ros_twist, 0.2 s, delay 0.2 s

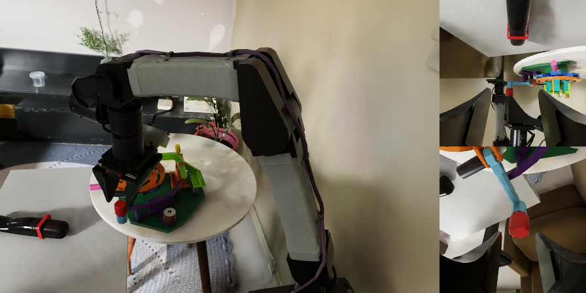R 208 29 119, 5 -1 -100, -55 -83 -2, 41. L 312 299 114, -15 -45 -88, 95 -32 0, 60. Camera -269 -20 560, 80 -24 -55, -21 -97 11

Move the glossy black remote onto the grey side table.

right_twist: {linear: {x: -0.006, y: -0.150, z: 0.007}, angular: {x: -0.05, y: 0.03, z: -0.01}}
right_gripper: {position: 0.042}
left_twist: {linear: {x: 0.000, y: 0.000, z: 0.000}, angular: {x: 0.00, y: 0.00, z: 0.00}}
left_gripper: {position: 0.060}
